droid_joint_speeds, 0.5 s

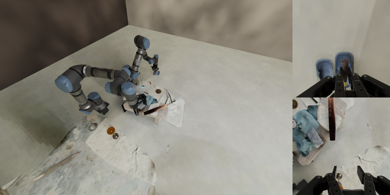R joints -77 -99 -75 -92 93 -37, 588 -283 510, 6 7 -100, 77 -64 0, 53. L joints -12 -123 -119 -28 90 153, 241 775 56, 0 0 -100, -97 -25 0, 14. Camera 865 -590 1245, -31 52 -80, 86 51 0

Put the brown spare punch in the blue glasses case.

[0.00, 0.00, 0.00, 0.00, 0.00, 0.00, 0.39, 0.01, -0.04, 0.00, 0.05, -0.01, 0.02, 1.00]
